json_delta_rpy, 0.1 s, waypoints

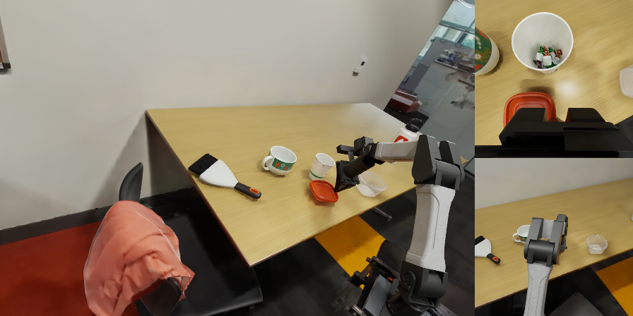R 324 -369 57, 33 -27 -90, -63 -77 0, 6. Camera 211 638 656, 44 -71 -56, -71 -65 28

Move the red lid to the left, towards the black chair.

{"arm": {"position": {"x": 0.9, "y": 1.8, "z": -3.8}, "rotation": {"roll": 0.5, "pitch": 0.2, "yaw": 0.2}, "grip": 0.00}}
